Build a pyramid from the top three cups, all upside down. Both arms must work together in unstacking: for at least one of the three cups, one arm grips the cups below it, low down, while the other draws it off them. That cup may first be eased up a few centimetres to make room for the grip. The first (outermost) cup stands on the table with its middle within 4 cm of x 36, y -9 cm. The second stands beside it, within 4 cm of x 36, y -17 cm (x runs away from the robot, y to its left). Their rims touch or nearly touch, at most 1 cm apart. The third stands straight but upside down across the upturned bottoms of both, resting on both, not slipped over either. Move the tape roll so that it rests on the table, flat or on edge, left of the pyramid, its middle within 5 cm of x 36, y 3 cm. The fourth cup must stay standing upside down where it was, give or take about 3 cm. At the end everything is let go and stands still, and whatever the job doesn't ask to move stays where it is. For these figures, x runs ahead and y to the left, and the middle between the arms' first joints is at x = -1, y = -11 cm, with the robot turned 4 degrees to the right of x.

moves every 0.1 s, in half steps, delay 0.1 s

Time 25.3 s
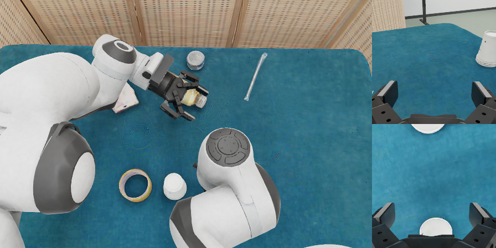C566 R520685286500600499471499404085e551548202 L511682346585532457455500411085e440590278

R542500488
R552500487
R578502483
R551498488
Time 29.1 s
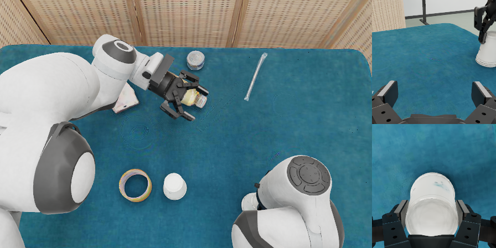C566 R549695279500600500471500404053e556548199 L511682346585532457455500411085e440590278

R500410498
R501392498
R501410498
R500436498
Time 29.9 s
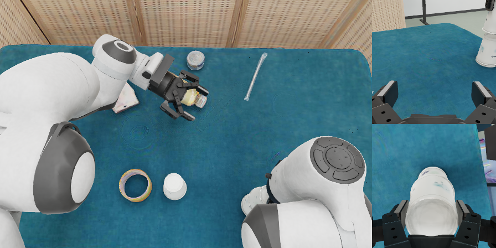C566 R549672279500600500472500404053e560550176 L511682346585532457455500411085e440590278

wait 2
R481496509
R461492516
R438488523
R433488522
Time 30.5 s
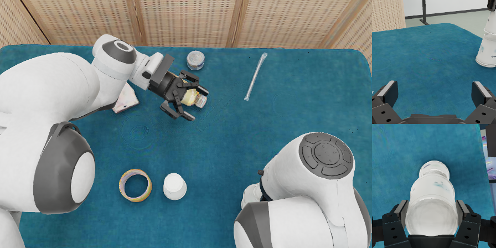C566 R542670281500600500472500404053e559549179 L511682346585532457455500411085e440590278

R441488520
R439492521
R436494524
R434496524
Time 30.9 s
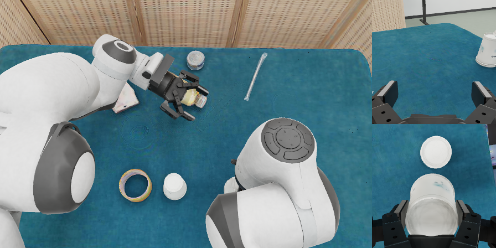C566 R529669286500600500472500404053e557548186 L511682346585532457455500411085e440590278

R437512521
R441526518
R445534517
R456544515
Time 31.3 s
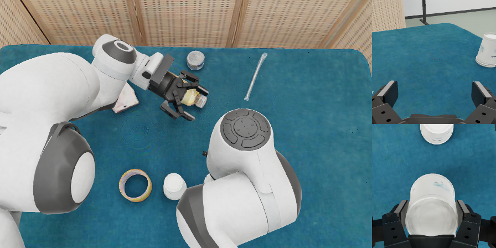C566 R517673290500600500472500404053e553548196 L511682346585532457455500411085e440590278

R469556509
R475562506
R479558505
R486546503
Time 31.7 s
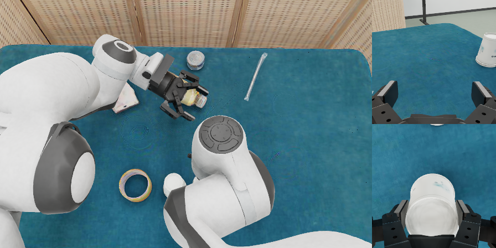C566 R511685292500600499472499404053e548549208 L511682346585532457455500411085e440590278

R492542502
R494534499
R494526499
R496520499
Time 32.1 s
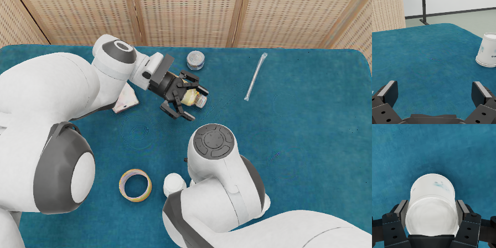C566 R510692292500600499471499404053e546551215 L511682346585532457455500411085e440590278

R498516500
R498514500
R496514501
R496514501
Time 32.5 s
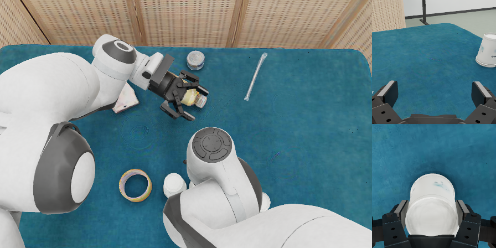C566 R510696292500600500471500404053e545552217 L511682346585532457455500411085e440590278

R496514501
R498506500
R498502500
hold
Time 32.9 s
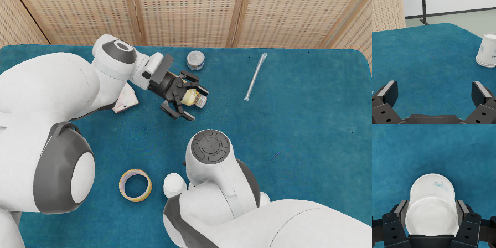C566 R510698292500600500471500404053e544552219 L511682346585532457455500411085e440590278

R498500500500500500532
R500502500500500500532
R500502500500500500532
R500500500500500500524
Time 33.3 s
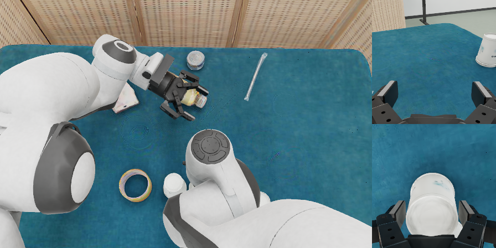C566 R510698292500600500471500404071e544552219 L511682346585532457455500411085e440590278

R500498500500500500514
R500498500
hold
hold
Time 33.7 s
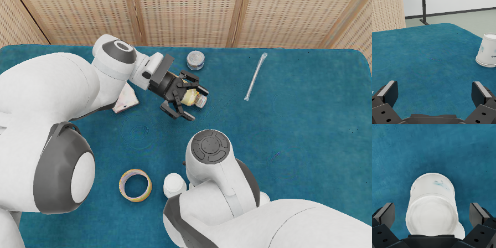C566 R510698292500600500471500404085e545552218 L511682346585532457455500411085e440590278

R500478498
R501458498
R524436490
R547434480
R566462474
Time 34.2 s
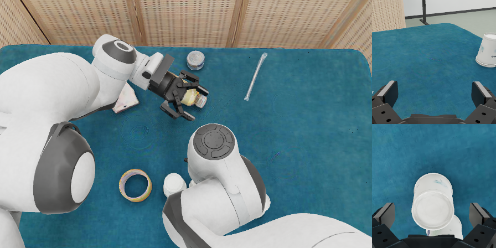C566 R514687291500600500471500404085e548550210 L511682346585532457455500411085e440590278

R568488473
R560506475
R561504481
R563500479
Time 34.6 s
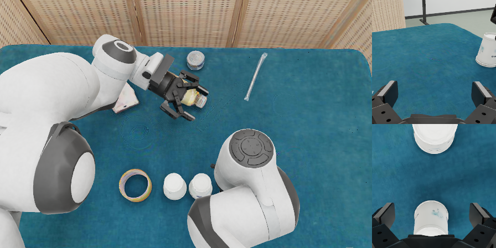C566 R527685286500600499471499404085e553548200 L511682346585532457455500411085e440590278

R562504477
R555504481
R546504485
R540504486
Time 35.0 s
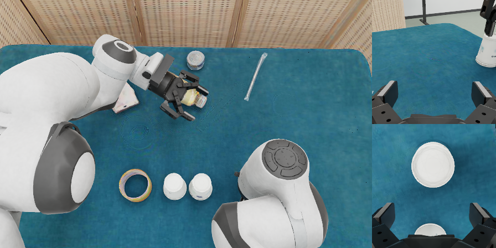C566 R539686282500600499471499404085e556548195 L511682346585532457455500411085e440590278

R532502488
R524502490
R514500497
R512502497
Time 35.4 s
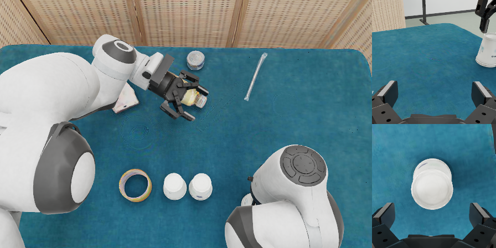C566 R545687280500600499471499404085e557548193 L511682345585532457455500411085e440590278

R511500495
R517500494
R517500494
R515502494
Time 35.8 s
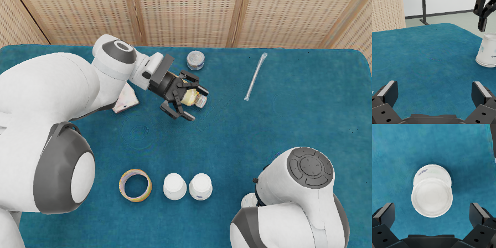C566 R547687279500600499471499404085e557548192 L511682345585532457455500411085e440590278

R513502495
R508500498
hold
hold
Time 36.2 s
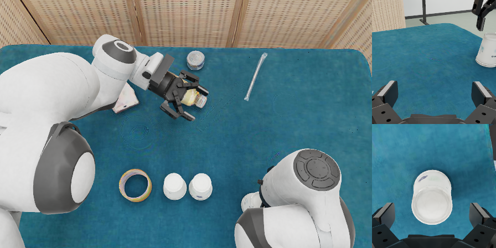C566 R549687279500600499471499404085e558548191 L511682345585532457455500411085e440590278

hold
R500512500
R500524500
R500538500
R499542502
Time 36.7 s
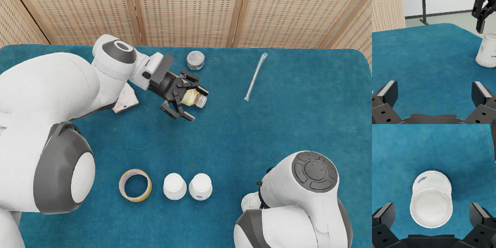C566 R549691278500600499471499404085e557548195 L511682345585532457455500411085e440590278

R499534502
R499528502
R499514502500500502460
R499506502500500502460
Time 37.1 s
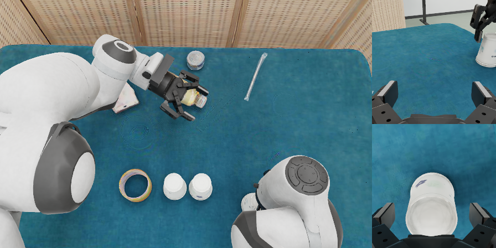C566 R549696279500600500472500404083e556548202 L511682345585532457455500411085e440590278

R500502500500500500460
R500502500500500500460
R500502500500502500460
R500502500500502500460
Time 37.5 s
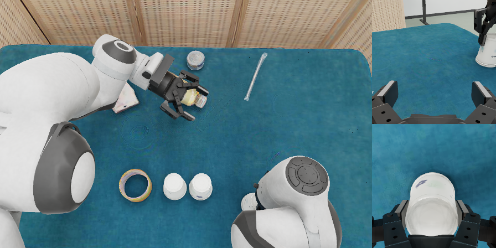C566 R549697279500600500471500404052e556548202 L511682345585532457455500411085e440590278

R500486500500500500460
R500468500500500500460
R500438500
R501420498
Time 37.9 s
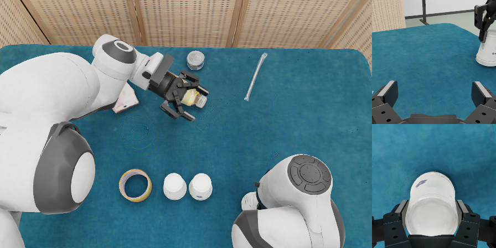C566 R549692279500600500471500404052e557548197 L511682345585532457455500411085e440590278

R501416498
R501420498
R501440498
R501456498
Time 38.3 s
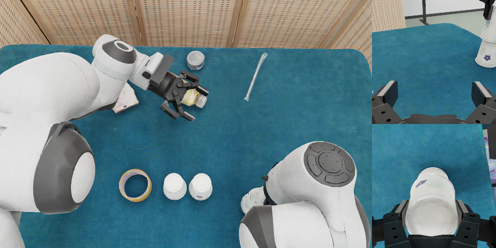C566 R549674279499600500471500404052e560549180 L511682345585532457455500411085e440590278

R500482498
hold
hold
hold
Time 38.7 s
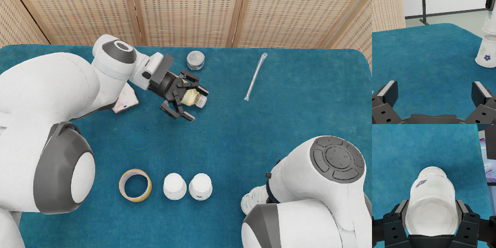C566 R549672279500600500471500404052e560550177 L511682345585532457455500411085e440590278

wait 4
R481500507
R460500512
R436502517
R430502519
R436500517
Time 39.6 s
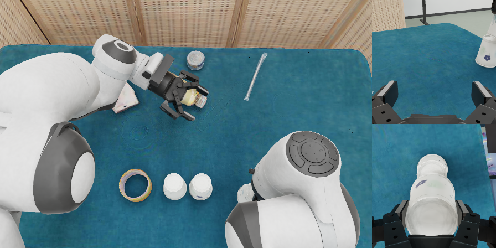C566 R538672282500600500471500404052e559549182 L511682345585532457455500411085e440590278

R436498517
R434498518
R432500518
R432502518
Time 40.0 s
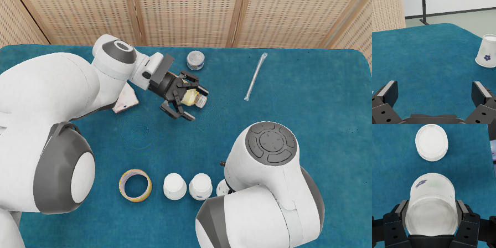C566 R526672285500600500471500404052e557548188 L511682345585532457455500411085e440590278

R432500518
R434500518
R440502516
R450506514
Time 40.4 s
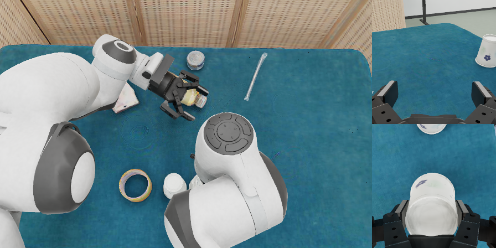C566 R511672289500600500471500404052e552548196 L511682345585532457455500411085e440590278

R457506510
R465504508
R473502507
R486502503
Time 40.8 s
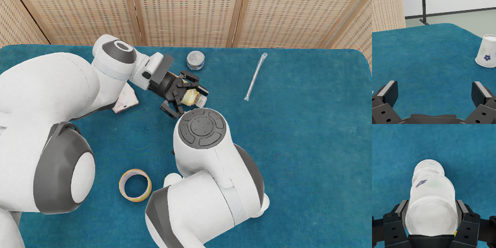C566 R504673291500600500471500404052e550548201 L511682345585532457455500411085e440590278

R490506502
R490508502
R486510503
R486510503
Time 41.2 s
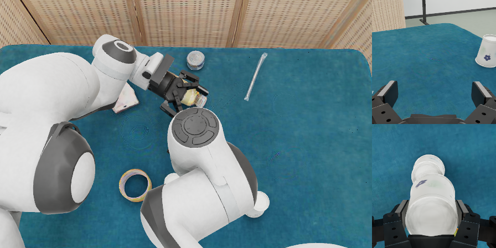C566 R502675292500600500471500404052e549549204 L511682345585532457455500411085e440590278

R490508502
R490506502
R494504501
hold
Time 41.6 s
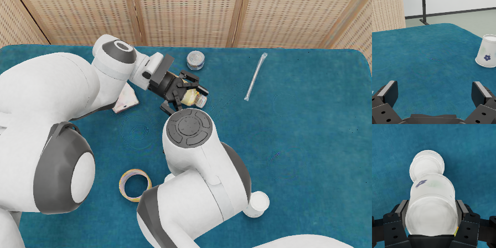C566 R500676292500600500471500404052e548549205 L511682345585532457455500411085e440590278

R502500501500500500533
R502500501500500500533
R502500500500500500533
R500500500500500500525
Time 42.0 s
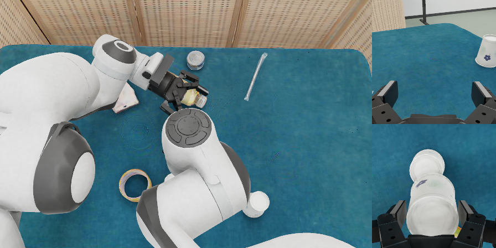C566 R500676292500600500471500404069e547549206 L511682345585532457455500411085e440590278

R500500500500500500516
R500500500500500500506
hold
hold
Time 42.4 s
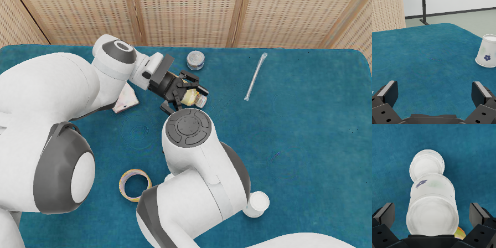C566 R500677292500600500471500404085e548549205 L511682345585532457455500411085e440590278

R500480500
R500460500
R501428498
R501414496
R501428496
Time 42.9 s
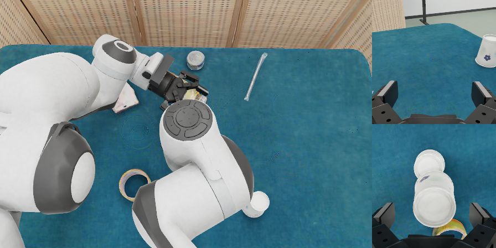C566 R500667293500600500471500404085e550548201 L511682345585532457455500411085e440590278

R501448496
R501480498
R500494498
hold
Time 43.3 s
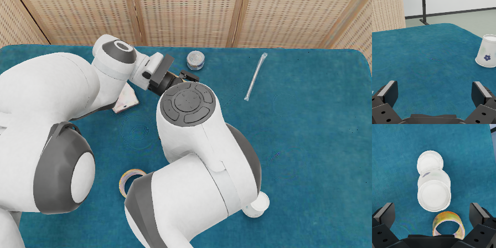C566 R500658293500600500471500404085e552548196 L511682345585532457455500411085e440590278

hold
hold
hold
hold
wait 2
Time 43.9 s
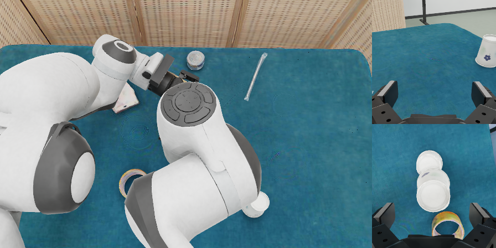C566 R500658292500600500471500404085e552548196 L511682346585532457455500411085e440590278

hold
hold
hold
hold
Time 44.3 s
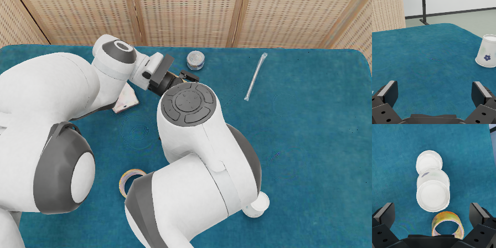C566 R500658292500600500471500404085e552548196 L511682346585532457455500411085e440590278

hold
hold
hold
hold
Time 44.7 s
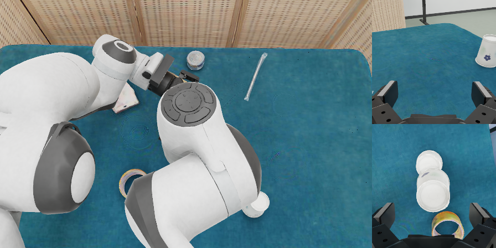C566 R500658292500600500471500404085e552548196 L511682346585532457455500411085e440590278

done
